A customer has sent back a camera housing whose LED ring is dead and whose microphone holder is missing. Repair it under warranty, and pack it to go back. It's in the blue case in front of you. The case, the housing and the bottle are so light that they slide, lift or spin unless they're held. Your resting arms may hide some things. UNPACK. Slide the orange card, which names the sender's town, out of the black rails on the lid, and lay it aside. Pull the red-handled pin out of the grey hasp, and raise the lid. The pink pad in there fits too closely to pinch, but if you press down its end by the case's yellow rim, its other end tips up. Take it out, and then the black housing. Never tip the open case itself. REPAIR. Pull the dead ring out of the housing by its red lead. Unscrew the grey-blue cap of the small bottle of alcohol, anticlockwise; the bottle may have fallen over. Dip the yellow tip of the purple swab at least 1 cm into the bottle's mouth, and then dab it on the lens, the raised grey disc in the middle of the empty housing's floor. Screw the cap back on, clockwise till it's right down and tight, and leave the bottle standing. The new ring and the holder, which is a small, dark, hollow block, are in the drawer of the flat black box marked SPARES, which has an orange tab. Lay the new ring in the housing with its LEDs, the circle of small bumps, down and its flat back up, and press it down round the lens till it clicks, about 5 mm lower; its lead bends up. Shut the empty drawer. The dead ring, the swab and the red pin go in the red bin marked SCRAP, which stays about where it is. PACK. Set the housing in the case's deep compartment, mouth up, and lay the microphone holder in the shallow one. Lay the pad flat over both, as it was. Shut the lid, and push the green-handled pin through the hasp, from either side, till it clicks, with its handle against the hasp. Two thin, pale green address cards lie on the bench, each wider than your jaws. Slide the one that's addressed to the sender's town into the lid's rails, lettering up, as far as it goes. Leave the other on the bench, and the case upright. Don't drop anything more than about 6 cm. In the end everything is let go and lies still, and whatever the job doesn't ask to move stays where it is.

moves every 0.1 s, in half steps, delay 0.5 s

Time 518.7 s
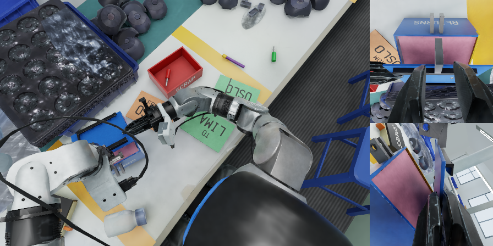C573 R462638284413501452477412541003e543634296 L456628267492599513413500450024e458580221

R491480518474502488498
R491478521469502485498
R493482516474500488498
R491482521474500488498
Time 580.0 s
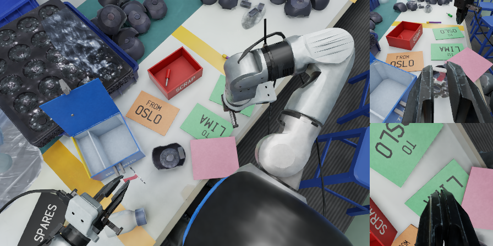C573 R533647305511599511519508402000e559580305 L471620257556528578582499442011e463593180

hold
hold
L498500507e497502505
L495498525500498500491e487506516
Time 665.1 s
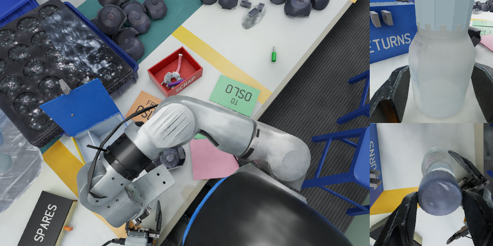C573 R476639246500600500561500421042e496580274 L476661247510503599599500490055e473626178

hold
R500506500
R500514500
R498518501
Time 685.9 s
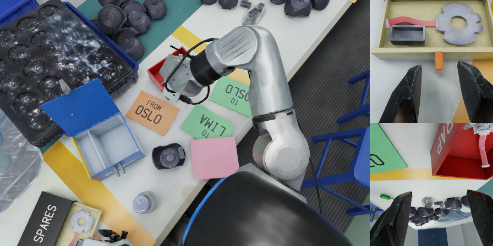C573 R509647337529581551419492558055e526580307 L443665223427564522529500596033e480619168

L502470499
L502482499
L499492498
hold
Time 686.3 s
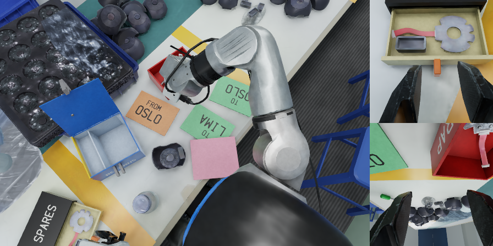C573 R509647337529581551419492558055e526580307 L444659223427564523530500596033e478615168

hold
hold
L497498500501498502500e500502500
L491494505502500506500e498504501
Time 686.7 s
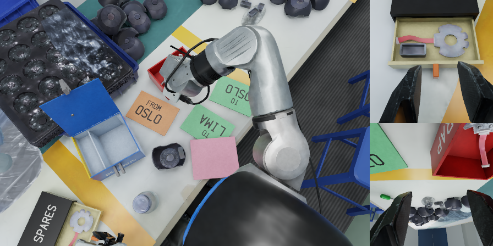C573 R509647337529581551419492558055e526580307 L444655223427564523529500596033e477611168

L483486511506502510500e497504503
L473476518510504518500e495504504
L465468524512506524500e494506505
L456456532516508531500e492506506
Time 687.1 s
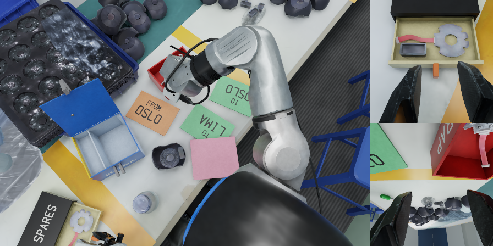C573 R509647337529581551419492558055e526580307 L444655223427565522529500596033e477611168

L456446538520510536500e491508508
L454436542521514540500e489508509
L458426546522518547500e488506510
L462414551521522553500e486506512
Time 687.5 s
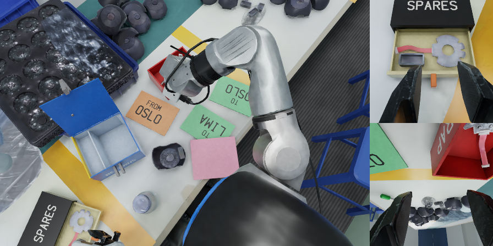C573 R509647337529581551419492558055e526580307 L441652225423559526530498595033e476612168

L471404556521526556500e486506514
L484398558519530560500e485506516
L498392559519534565500e483506517
L515392561516538568500e481504518
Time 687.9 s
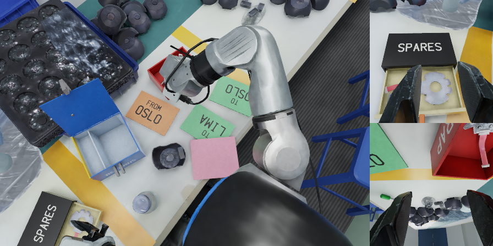C573 R509647337529581551419492558055e526580307 L433642232415537537538495592033e475612170

L535396562511540572500e480502520
L553404562507544576500e478502521
L572420563501548578500e480500522
L587438560495550578500e480498522
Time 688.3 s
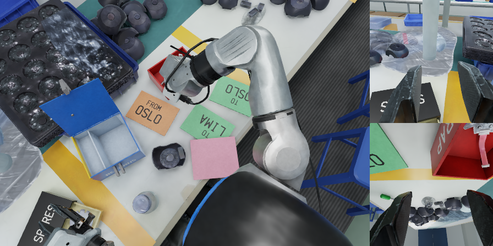C573 R509647337529581551419492558055e526580307 L428626242416502554554499584033e472613172

L599458555489550580500e480496522
L607484548483550582500e480494522
L608512544476550583500e481492524
L605542537469548584500e479492525
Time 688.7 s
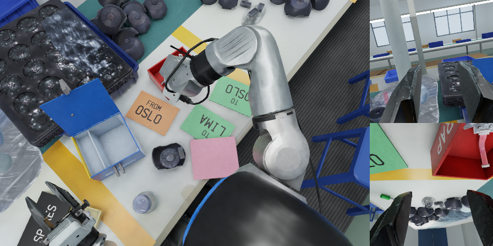C573 R509647337529581551419492558055e526580307 L434607253441465572570521568033e468613176

L594568528463546584500e481490524
L577590516459544585500e481488524
L555608506455540583500e482486526
L532622494451534581500e484484524
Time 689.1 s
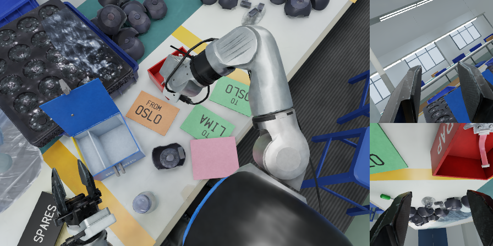C573 R509647337529581551419492558055e526580307 L454600264495453588565566538033e464612180

L507630484447530579500e485482523
L482632473444524576500e485480523
L458626463443520575500e487480522
L436618452443516572500e488480520
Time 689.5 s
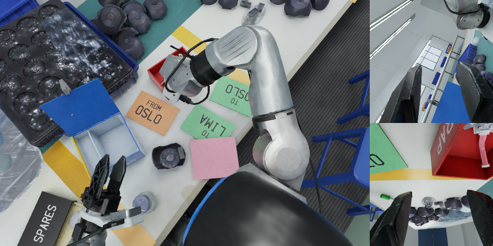C573 R509647337529581551419492558055e526580307 L470613267540485591527596504033e461609184

L417604442443512569500e488480520
L403588435444508566500e490480519
L396568431445504562500e491480518
L394550430449500557500e493480516
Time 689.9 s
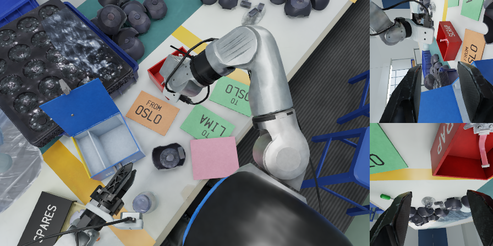C573 R509647337529581551419492558055e526580307 L471633264551530580484595474033e458606188

L395534429452498551500e495480515
L399520431456496548500e495482515
L406508436461496541500e496484514
L417498442466496537500e496486511
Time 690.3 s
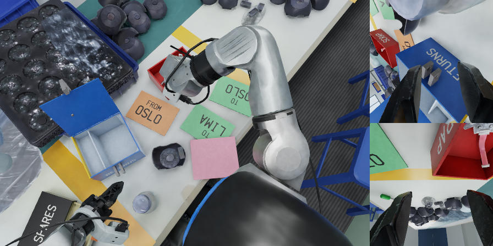C573 R509647337529581551419492558055e526580307 L458651253535574557445566449033e457603191

L426492450472494532500e496486511
L441488461477494525500e498488507
L453486472483494520500e498490507
L467488483490496513500e498494504
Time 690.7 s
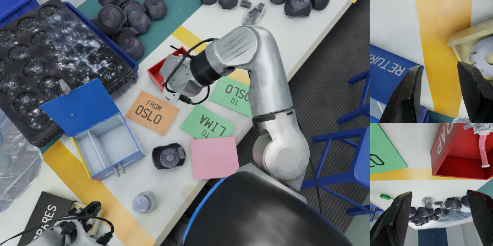C573 R509647337529581551419492558055e526580307 L439658238506596529429525435033e456599193

L482490494498498507500e500496503
L488492502
L490492506
L491490508
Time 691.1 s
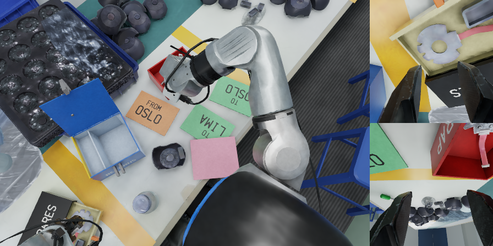C573 R509647337529581551419492558055e526580307 L429657230491599513428503431033e455598194

L491490508
L492490506
L495492507
L497496505
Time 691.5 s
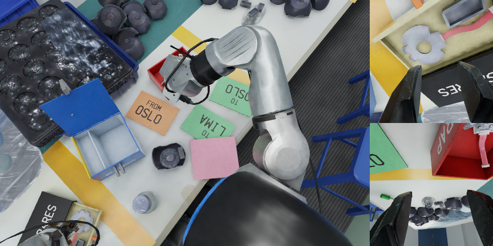C573 R509647337529581551419492558055e526580307 L428657229489599510427499431033e455597195

L498498504
hold
hold
hold
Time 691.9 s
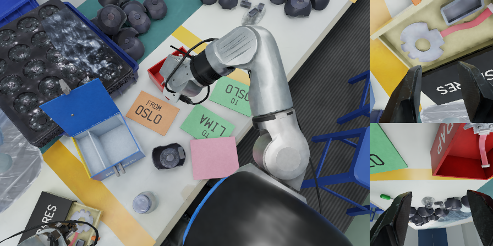C573 R509647337529581551419492558055e526580307 L427656229488599511428499431033e455597195

hold
hold
hold
L498508501
L498516501
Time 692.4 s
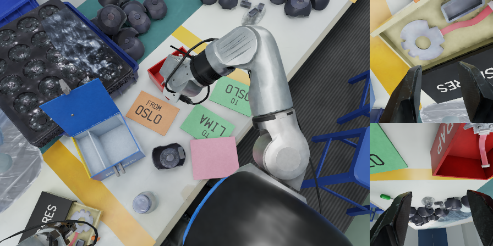C573 R509647337529581551419492558055e526580307 L427656229488599511428499431033e455597195

L496524498
L496526495
L498524494
L498522494
L499522493
L498520494
L499518493
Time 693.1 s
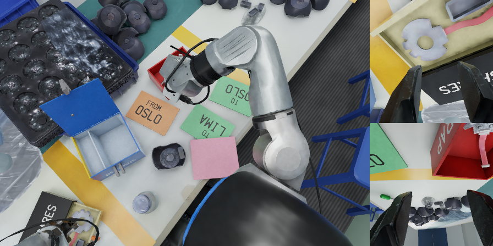C573 R509647337529581551419492558055e526580307 L427658230488598513428500431033e455598195

L499518493
L501518492
L499518493
L499518493
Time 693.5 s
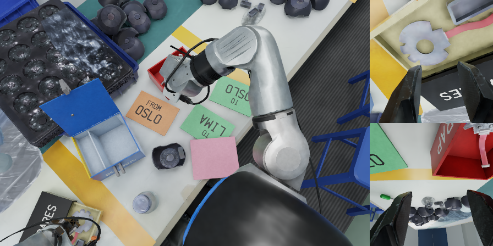C573 R509647337529581551419492558055e526580307 L427661231488598513428500431033e455599196

L501518492
L499518490
L501518492
L501516492
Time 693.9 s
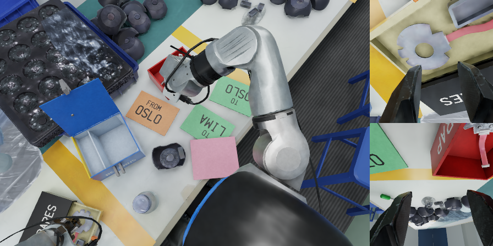C573 R509647337529581551419492558055e526580307 L427663231488598513428500431033e455600196

L501516492
L499514493
L499512493
L499508490
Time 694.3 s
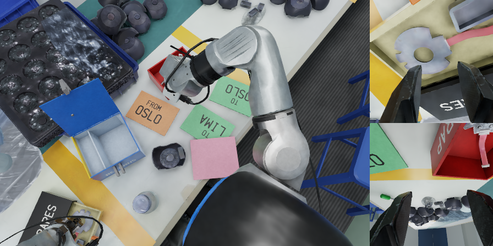C573 R509647337529581551419492558055e526580307 L427665231488598513428500431033e455601196

L501508489
L502508490
L501506492
L499504493
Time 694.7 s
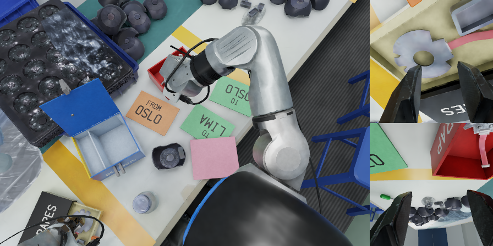C573 R509647337529581551419492558055e526580307 L427666231488598513428500431033e455602196

L500502494
hold
hold
hold
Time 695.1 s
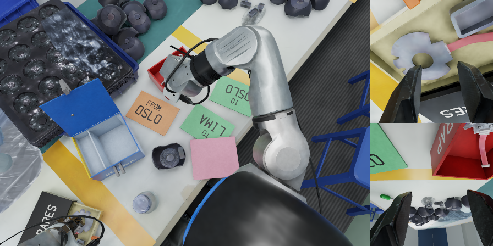C573 R509647337529581551419492558055e526580307 L427667230488598512428500431033e455602196

hold
L500500500498500501494
L500502500498500501494
L500500500500500500487
L503500503502500499487
L504488502500500500487
L503476500500500500490
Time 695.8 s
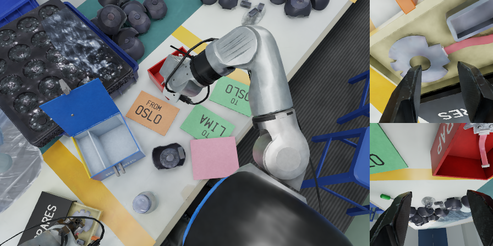C573 R509647337529581551419492558055e526580307 L427667230488599512428499430032e455602196

L503466500500500500491
L501462504501500502494
L504462505503500500504
L504462505
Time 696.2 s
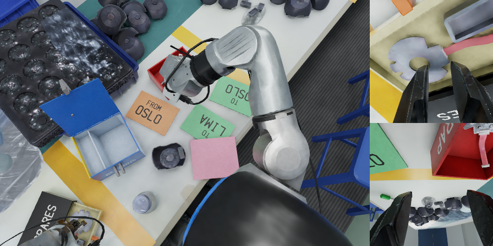C573 R509647337529581551419492558055e526580307 L427667229487599511428498430019e455602196

L503462503
L503468503
L503468503
L501466504
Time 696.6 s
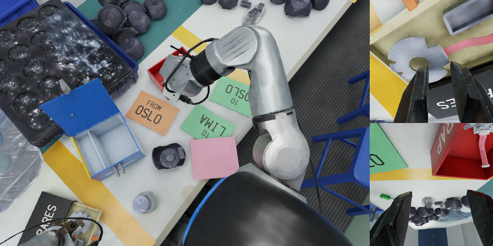C573 R509647337529581551419492558055e526580307 L427662229487599511429498430019e455600195

L500462503
L500462503
L498462501e503470503
L498462501e504468505
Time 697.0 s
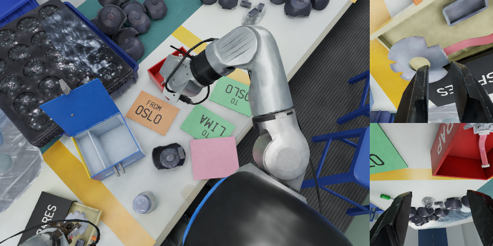C573 R509647337529581551419492558055e526580307 L428657229487599511429499430019e455597194

L502472496
L505490496
L503496497
L498496501
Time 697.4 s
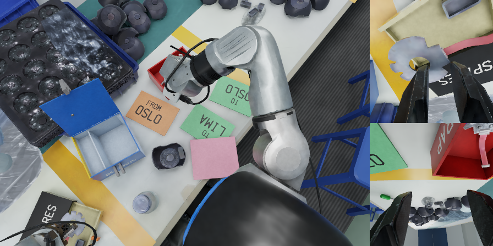C573 R509647337529581551419492558055e526580307 L428651230487598512428499431019e456595194

L498496501
L498496501
L497496503
L497496503
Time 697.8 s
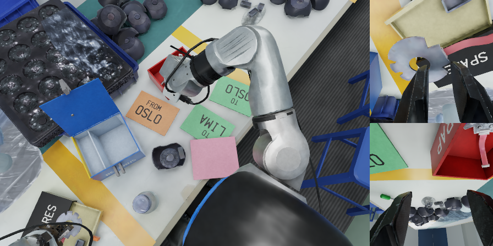C573 R509647337529581551419492558055e526580307 L428647230488599512428499431019e456591195

hold
hold
hold
hold
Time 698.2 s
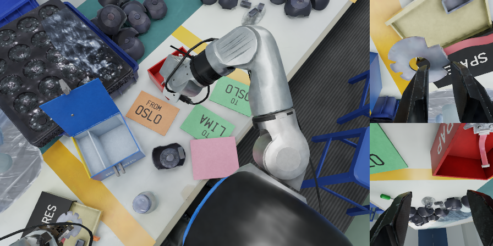C573 R509647337529581551419492558055e526580307 L428646229487599512428499430019e456591195

L502500512501502502500e498500504
L508496543505510503500e495500515
L521492587514520507500e492498531
L540486631521526509500e491498545
L566482654525528508500e491496557
L596478665527528504500e493494569
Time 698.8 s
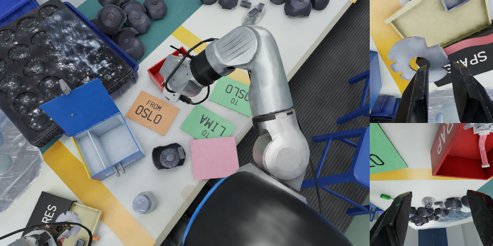C573 R509647337529581551419492558055e526580307 L428646230487598512428499430019e456591195

L621476655523526499500e500490574
L644478632516520494500e505490580
L654486598505514490500e512488579
L653494559492508488500e518488577
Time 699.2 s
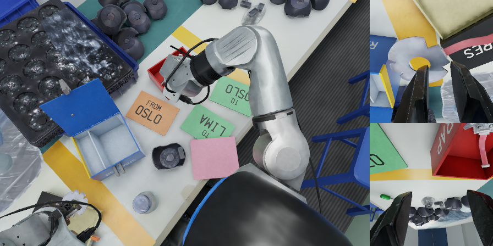C573 R509647337529581551419492558055e526580307 L433644250485596523418501442019e455590203

L640504526481504490500e524488571
L621510497474500494500e526490562
L597514478472496498500e524490550
L569512470476496499500e520492536
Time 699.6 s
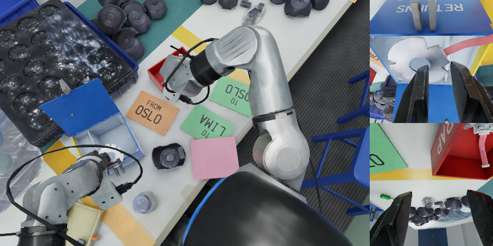C573 R509647337529581551419492558055e526580307 L454641273489593534411505456019e455589215

L540508473483496501500e511496519
L518504484492496499500e505498509
L508500494
hold
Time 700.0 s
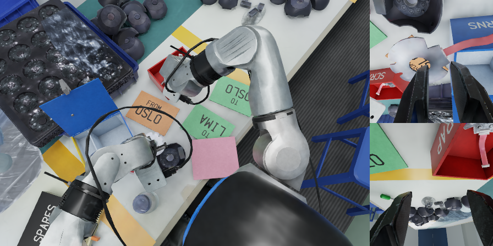C573 R509647337529581551419492558055e526580307 L478642278493597524408504460018e459587228

hold
hold
L502512499
L500524500
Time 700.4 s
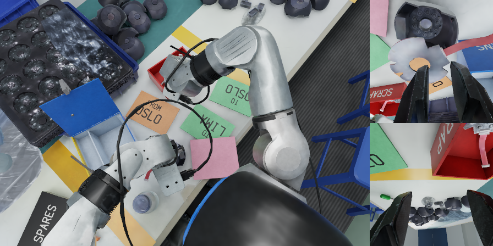C573 R509647337529581551419492558055e526580307 L485643275492599515409499459018e461586233

L498534501499500498500
L498536501
L498536501
L496534501499498498500
L496534501
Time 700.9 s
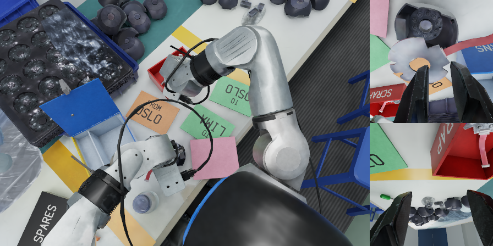C573 R509647337529581551419492558055e526580307 L485644274492599515409499458018e461587233

L497534503
L498536501
L498536501500498497500
L496536501
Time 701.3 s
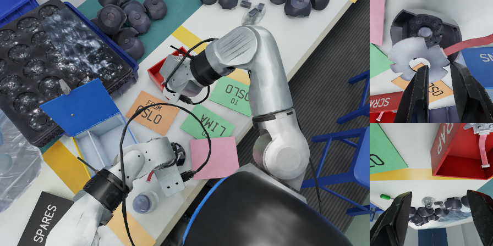C573 R509647337529581551419492558055e526580307 L485650274494599513409500458018e461591234

L496534501
L498534501
L501532502
L503530503
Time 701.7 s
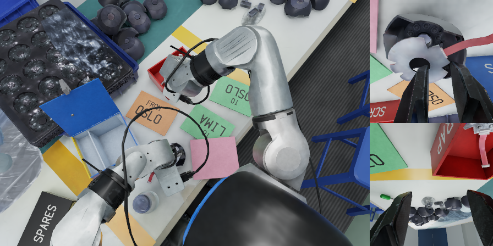C573 R509647337529581551419492558055e526580307 L485655274494599513409500458018e460594234

L501526502
L501522502
L500512500
L503506500
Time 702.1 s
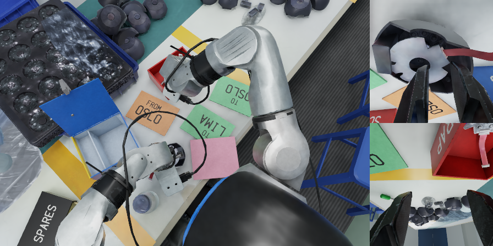C573 R509647337529581551419492558055e526580307 L485662274495599513410501457018e460598235

L503504500500500500514
L502504499500500500507
L502504499
L502504499
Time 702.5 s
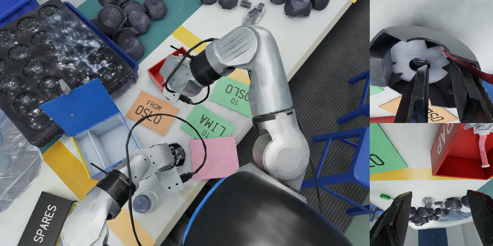C573 R509647337529581551419492558055e526580307 L485665274495599513410501457018e461600235

hold
hold
hold
L500488500
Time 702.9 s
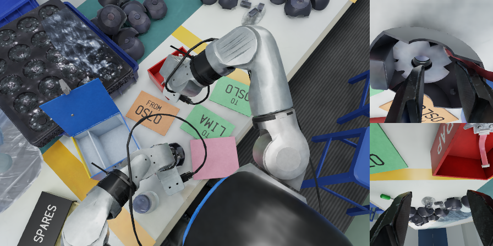C573 R509647337529581551419492558055e526580307 L485665274495599513410501457026e461600235

L500476500
L501478502
L507484502499502498505
L510490502499504498505
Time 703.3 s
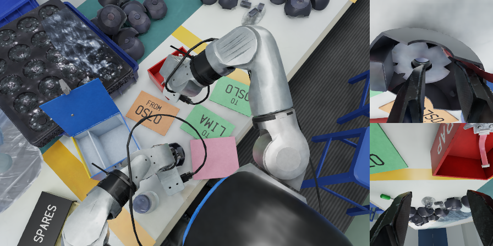C573 R509647337529581551419492558055e526580307 L485666274495599513410501457025e461600235

L510490505
L511492507500504500500
L509492508
L509490508498504501500
L509490508
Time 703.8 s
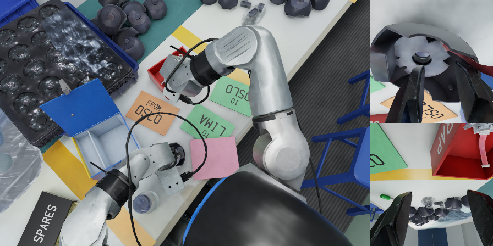C573 R509647337529581551419492558055e526580307 L485663275495599513410501457028e461599236

L511490507500504500500
L510492505
L509492508501504502500
L509492508
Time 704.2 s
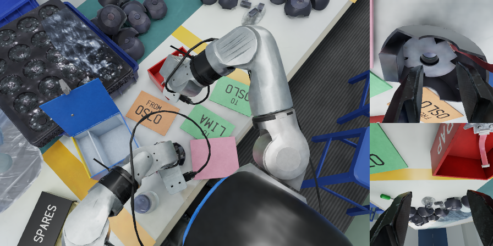C573 R509647337529581551419492558055e526580307 L487663275495599512409500459030e462599237

L505492506
L501492504
L501494502
L501494502
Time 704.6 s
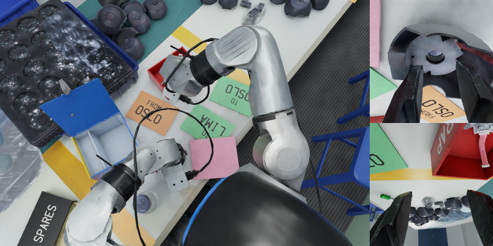C573 R509647337529581551419492558055e526580307 L488662276495599512408500461030e463598238

L501494502
L500494503
L501496502
hold
